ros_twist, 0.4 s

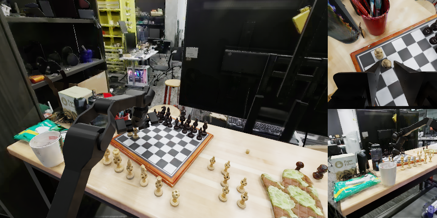R 537 120 69, 33 37 -87, 75 -66 0, 32. Camera 13 -218 524, 82 31 -48, 38 -93 4

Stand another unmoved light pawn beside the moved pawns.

twist: {linear: {x: 0.000, y: 0.000, z: 0.000}, angular: {x: 0.00, y: 0.01, z: 0.00}}
gripper: {position: 0.000}
